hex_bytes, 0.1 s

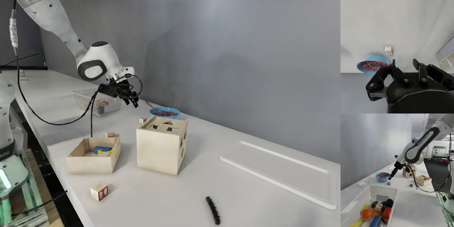R -200 254 889, 27 86 42, -81 -3 59, 64. Camera 357, 1 32 95, 100 -4 0

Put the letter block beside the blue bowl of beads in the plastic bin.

81F7BA81E8017DC7F945C
